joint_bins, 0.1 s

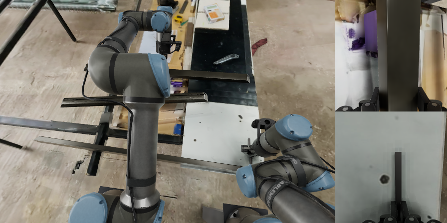R joints -70 -78 -154 -39 91 19, 280 -289 15, 0 0 -100, 0 -100 0, 8. L joints -88 -149 -48 -105 93 92, 688 149 7, -54 0 -84, -84 1 54, 50. Camera 75 4 773, 44 10 -89, 12 -99 -5

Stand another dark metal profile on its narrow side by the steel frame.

128 128 128 128 128 128 0 128 128 128 128 128 128 28
